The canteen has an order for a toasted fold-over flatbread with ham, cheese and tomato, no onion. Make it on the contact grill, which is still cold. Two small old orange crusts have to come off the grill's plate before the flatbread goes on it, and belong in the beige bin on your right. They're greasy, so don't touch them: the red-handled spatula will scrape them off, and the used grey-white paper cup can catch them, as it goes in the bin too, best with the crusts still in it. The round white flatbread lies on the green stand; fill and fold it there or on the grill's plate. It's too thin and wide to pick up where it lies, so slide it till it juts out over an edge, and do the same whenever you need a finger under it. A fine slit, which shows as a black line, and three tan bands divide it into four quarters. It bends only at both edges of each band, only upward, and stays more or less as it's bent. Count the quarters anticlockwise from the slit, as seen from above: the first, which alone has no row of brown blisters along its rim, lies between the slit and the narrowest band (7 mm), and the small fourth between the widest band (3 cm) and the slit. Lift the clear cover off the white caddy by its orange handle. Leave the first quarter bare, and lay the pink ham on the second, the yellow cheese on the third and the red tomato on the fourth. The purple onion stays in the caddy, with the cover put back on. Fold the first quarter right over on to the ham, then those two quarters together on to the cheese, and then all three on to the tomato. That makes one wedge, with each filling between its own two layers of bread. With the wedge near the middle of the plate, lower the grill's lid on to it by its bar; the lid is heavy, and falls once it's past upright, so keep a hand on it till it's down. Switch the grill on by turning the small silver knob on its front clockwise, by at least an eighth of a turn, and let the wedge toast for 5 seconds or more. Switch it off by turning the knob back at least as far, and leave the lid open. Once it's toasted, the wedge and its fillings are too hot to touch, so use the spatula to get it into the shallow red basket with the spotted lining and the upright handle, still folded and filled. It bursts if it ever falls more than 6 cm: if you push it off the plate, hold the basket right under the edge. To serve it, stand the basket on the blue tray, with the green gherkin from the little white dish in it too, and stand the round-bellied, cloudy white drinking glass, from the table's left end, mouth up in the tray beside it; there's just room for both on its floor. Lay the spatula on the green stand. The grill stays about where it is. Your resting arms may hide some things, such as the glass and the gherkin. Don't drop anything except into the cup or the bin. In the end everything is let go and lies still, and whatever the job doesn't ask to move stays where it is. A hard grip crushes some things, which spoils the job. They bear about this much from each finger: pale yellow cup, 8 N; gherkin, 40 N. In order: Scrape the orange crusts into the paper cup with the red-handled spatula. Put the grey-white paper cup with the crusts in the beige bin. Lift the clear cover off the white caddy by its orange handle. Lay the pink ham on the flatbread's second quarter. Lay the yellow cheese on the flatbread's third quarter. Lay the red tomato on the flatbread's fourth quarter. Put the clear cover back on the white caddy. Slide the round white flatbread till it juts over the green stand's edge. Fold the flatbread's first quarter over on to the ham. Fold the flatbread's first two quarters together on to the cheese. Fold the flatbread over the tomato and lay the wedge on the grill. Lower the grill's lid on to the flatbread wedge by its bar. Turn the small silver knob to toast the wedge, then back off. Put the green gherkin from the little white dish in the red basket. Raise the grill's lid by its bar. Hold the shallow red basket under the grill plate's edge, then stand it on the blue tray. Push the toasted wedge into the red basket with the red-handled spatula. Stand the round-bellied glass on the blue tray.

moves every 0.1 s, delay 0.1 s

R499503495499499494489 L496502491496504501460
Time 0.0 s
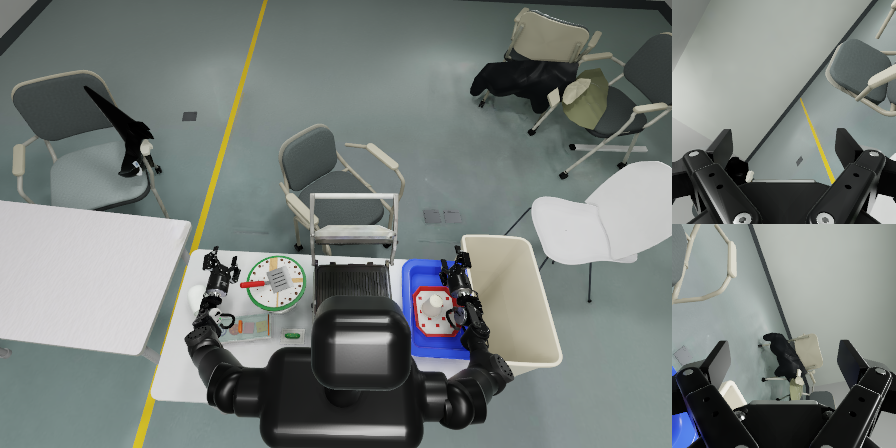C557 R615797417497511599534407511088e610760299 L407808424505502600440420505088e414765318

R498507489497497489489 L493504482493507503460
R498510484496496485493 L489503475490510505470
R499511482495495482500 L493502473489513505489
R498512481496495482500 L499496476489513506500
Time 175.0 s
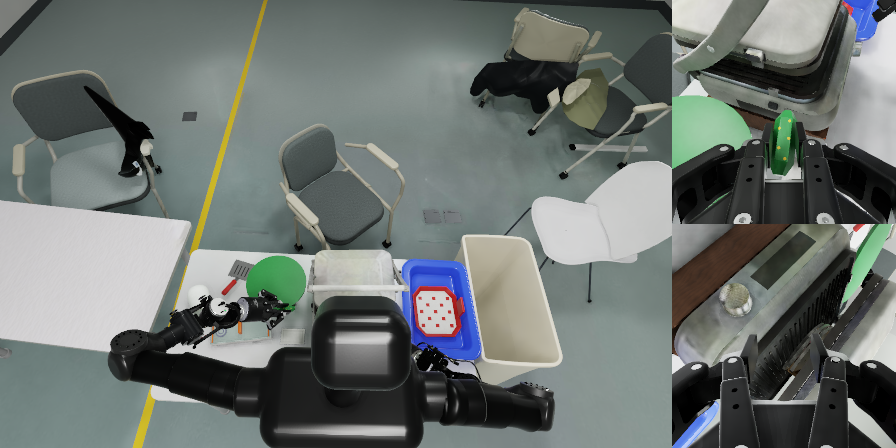C557 R544805346441549564443419510047e627744277 L470798361570567525466501594023e388726304

R512470517505505516500
R511468515505505516500
R511467512505505516500
R511466510505505516500
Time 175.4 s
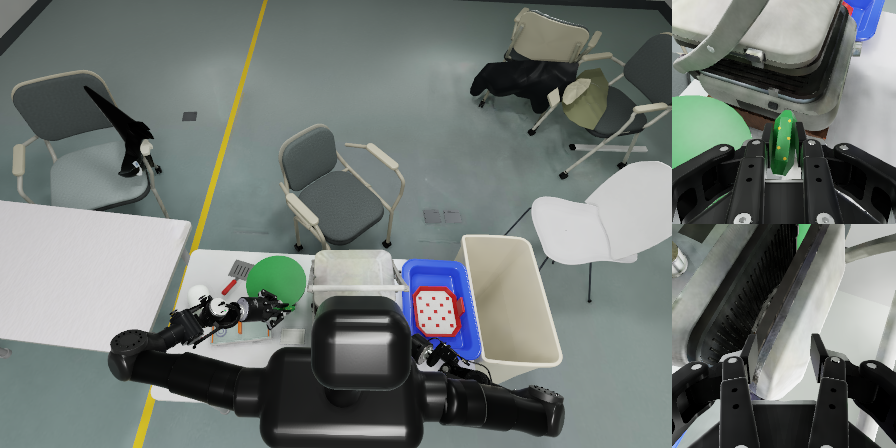C557 R548791353437528573466406506047e628740274 L470798361570567525466501594023e388726304

R512466510505505516500
R512466511505505516500
R511467513506505516500
R511467515506505516500
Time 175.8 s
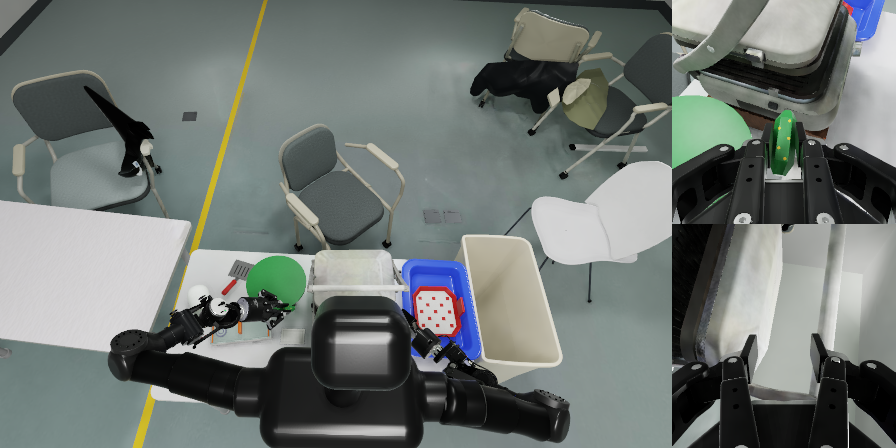C557 R553776358439506579489401499047e628740272 L470798361570567525466501594023e388726304

R502479517504503511500
R493491516502501505500e491519498
R491493514501500503500e490519498
R493494510
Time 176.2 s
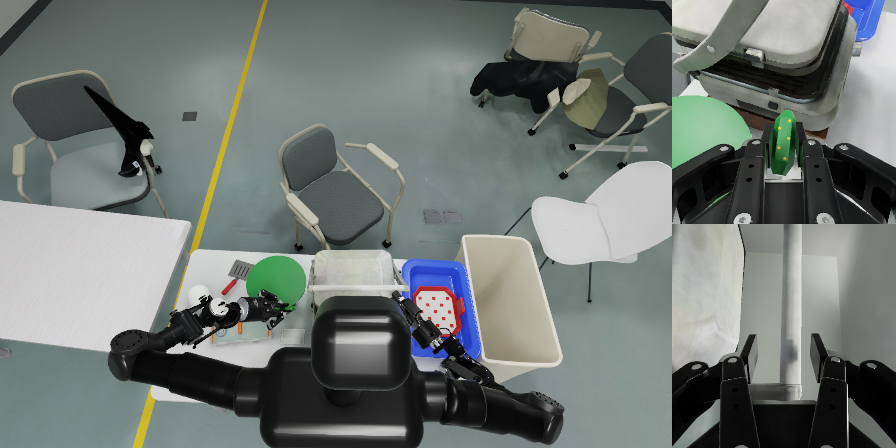C557 R553770365441496581500400495047e626744272 L470798361570567525466501594023e388726304

R496497506
R496497506
R496499506
R495498506e494510499
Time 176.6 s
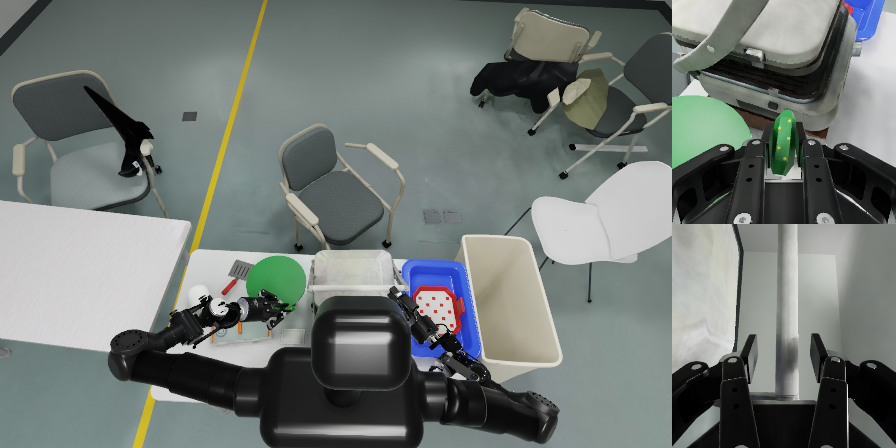C557 R551770367441496581500400495047e625747272 L470798361570567525466501594023e388726304

R494499506e493511499
R495499506
R496499505
R498498503501500501460
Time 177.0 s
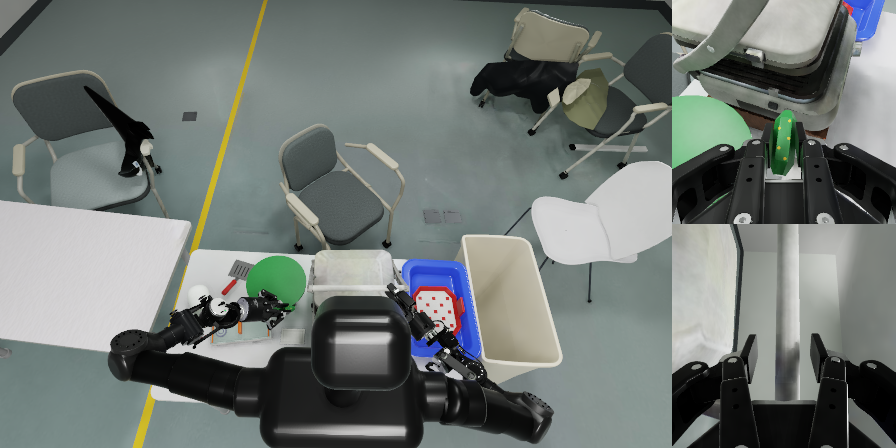C557 R549770370441496581500400495047e623750273 L470798361570567525466501594023e388726304

R499499501500500501460
R498499499500500500466
R499501499500500500480
R499501499500500500480
